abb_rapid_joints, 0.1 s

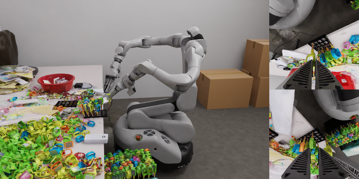R joints -1 -34 -84 -87 -105 53 -8, 386 57 166, 35 51 -78, -85 53 -4, 26. L joints 57 58 24 -121 99 -62 -20, 349 150 153, 64 -36 -68, 51 86 3, 7. Base. Camera 259 1865 829, -5 -94 -34, -100 5 0
T_ROB_R: MoveAbsJ [-1.2,-33.6,-84.2,-87.2,-104.6,52.9,-8.3], vmax, fine, tool0;
T_ROB_R: g_MoveTo 26.0;
T_ROB_L: MoveAbsJ [56.7,57.8,24.0,-120.6,99.0,-62.2,-19.9], vmax, fine, tool0;
T_ROB_L: g_MoveTo 6.6;
Set_base [0.0,0.0,0.0];

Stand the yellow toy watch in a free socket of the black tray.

T_ROB_R: MoveAbsJ [-8.3,-44.1,-79.9,-103.7,-97.2,49.4,5.7], vmax, fine, tool0;
T_ROB_L: MoveAbsJ [51.7,53.1,30.0,-118.1,98.4,-62.9,-23.7], vmax, fine, tool0;
T_ROB_L: g_MoveTo 3.3;
Set_base [-0.3,0.0,0.0];
